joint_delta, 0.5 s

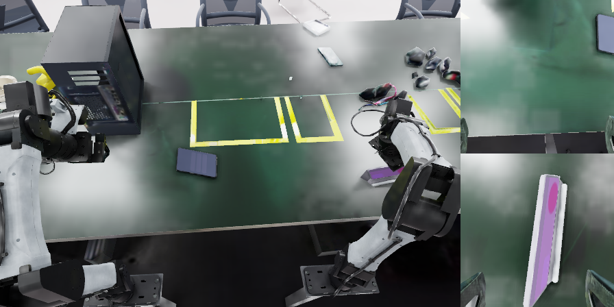R joints -24 99 77 -46 24 44, 334 -532 134, 14 -50 -85, -95 -30 1, 73. L joints 13 77 98 -84 5 12, 274 357 306, 46 1 -89, 0 -100 -1, 98. Camera -109 17 837, 56 -3 -83, -5 -100 0

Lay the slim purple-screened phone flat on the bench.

R487522486527539556499
